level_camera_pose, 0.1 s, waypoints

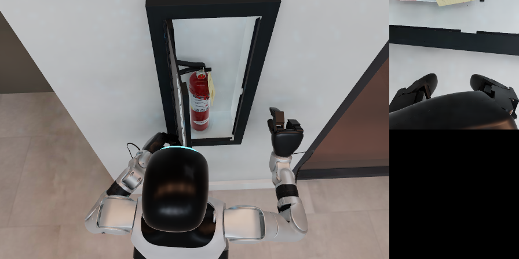R 236 756 494, -19 15 97, -10 -99 14, 44, tips -13 59 135, -14 113 129, -48 46 58. L -48 867 418, 82 56 -13, 21 -8 98, 0, tips -1 78 122, 0 84 127, 45 45 60. Camera 1743, 0 86 51, 100 0 0
R559689373481515597490401514044t500500500i500500500m500500500 L488717354582556487521492598000t500500500i500500500m500500500

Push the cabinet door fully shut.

R560689373482516597490402514041 L498716360574566488525489596000t500501500i500501501
